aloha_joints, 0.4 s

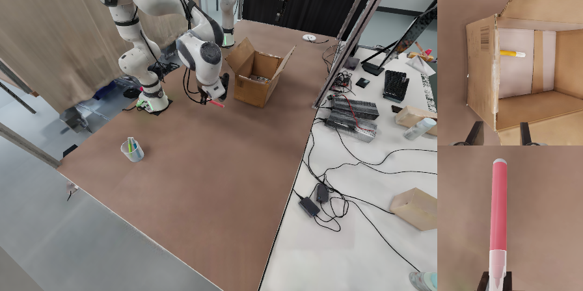R joints -2 1 -11 -119 13 94 -41, 430 -570 264, -35 31 -89, 32 -85 -42, 14. L joints 11 -2 -31 -112 -33 118 -7, 525 222 385, 1 -53 -85, 2 -85 53, 34. Camera 846 -1152 849, -29 50 -82, 87 49 -1
[0.185, -0.031, -0.546, -1.955, -0.584, 2.057, -0.126, 0.39, -0.041, 0.010, -0.195, -2.075, 0.231, 1.646, -0.709, 0.16]

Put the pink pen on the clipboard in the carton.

[0.185, -0.031, -0.546, -1.955, -0.584, 2.057, -0.126, 0.39, 0.029, -0.015, -0.124, -2.107, 0.307, 1.777, -0.916, 0.00]
